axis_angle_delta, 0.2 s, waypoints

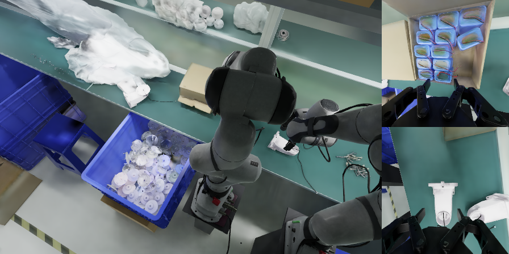R 369 -22 489, 2 8 -100, 98 -20 0, 88. L 436 316 570, -2 23 -97, 1 -97 -23, 70. Camera -329 188 1528, 46 23 -86, 45 -89 0

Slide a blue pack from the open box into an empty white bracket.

right position: 0.5 0.7 -0.2; rotation: 0.52 -0.14 0.84 1.2
left position: 0.9 0.2 0.1; rotation: 0.53 -0.83 0.15 1.2; gripper: 6.9
